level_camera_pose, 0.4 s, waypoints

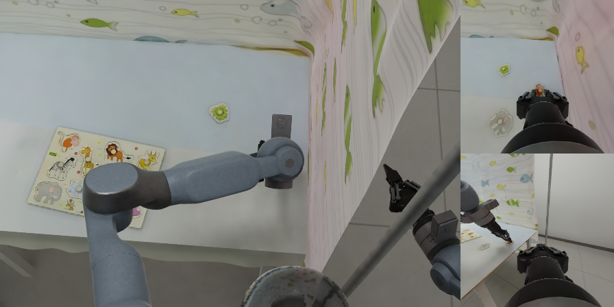R 361 1308 555, -33 31 89, 94 1 34, 0. L 116 1407 655, 4 86 50, 100 -1 -8, 27. Camera 1425, 0 91 41, 100 0 0
R590827389467531589594501534000 L529852414504586550600499492027

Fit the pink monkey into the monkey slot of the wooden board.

L529852414504586550600500492000
